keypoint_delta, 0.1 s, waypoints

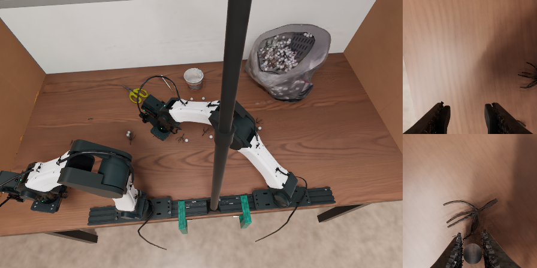R -186 851 507, -30 94 19, 51 -1 86, 13. L -518 790 203, -34 94 2, 8 1 100, 27. Camera 879, -2 86 51, 100 2 0

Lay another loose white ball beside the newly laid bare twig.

R500511493509503501504503493 L491503499501500496502501505
